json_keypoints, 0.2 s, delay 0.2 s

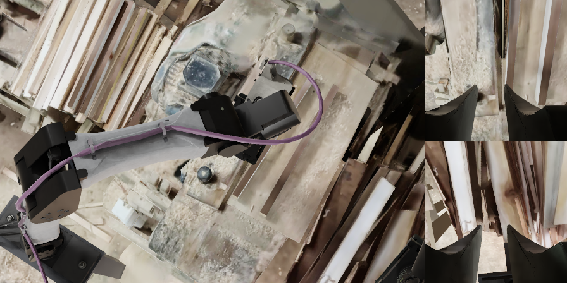R 265 -273 514, 51 -6 -86, -11 -99 0, 29. L 350 66 452, 45 -1 -89, 0 -100 1, 32. Camera 73 -29 1392, 25 15 -96, 52 -86 0
{"right": {"points": [204.2, -266.1, 616.6, 268.3, -248.3, 513.7, 262.7, -297.4, 513.6]}, "left": {"points": [296.5, 67.3, 559.2, 350.3, 39.8, 452.3, 350.5, 91.6, 451.7]}}

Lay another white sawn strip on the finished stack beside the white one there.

{"right": {"points": [204.1, -266.2, 616.5, 268.2, -248.0, 513.7, 262.6, -297.7, 513.5]}, "left": {"points": [297.3, 3.0, 560.4, 352.5, -27.2, 455.0, 352.1, 25.0, 452.7]}}
